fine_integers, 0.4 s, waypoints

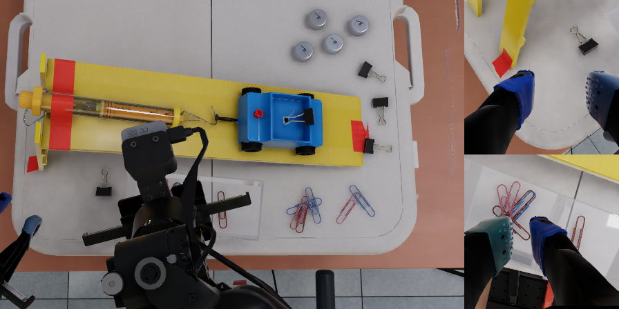R 241 48 85, 35 10 -93, 26 -97 -1, 11. L 222 217 93, 61 -41 -68, -56 -83 0, 37. Camera 204 -35 638, 16 3 -99, 1 -100 -2
24120,4794,8495,-30077,-3876,-5683,1078,22162,21740,9349,25653,-7880,11235,3651

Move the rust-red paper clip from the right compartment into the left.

23169,283,7995,-30714,-1371,-5443,1432,22162,21706,9380,25640,-7848,11237,3666
